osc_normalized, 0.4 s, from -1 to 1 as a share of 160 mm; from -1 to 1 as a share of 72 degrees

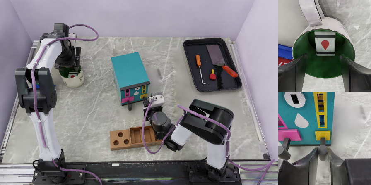R 298 -46 68, 95 28 -16, 28 -96 -1, 18. L 467 313 93, 34 1 -94, 1 -100 0, 57. Camera -174 22 975, 50 -3 -87, -2 -100 3

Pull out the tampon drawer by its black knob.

[0.000, 0.000, 0.000, 0.000, 0.000, 0.000, 1.00, -0.045, -0.023, 0.294, 0.002, 0.013, 0.003, -0.19]
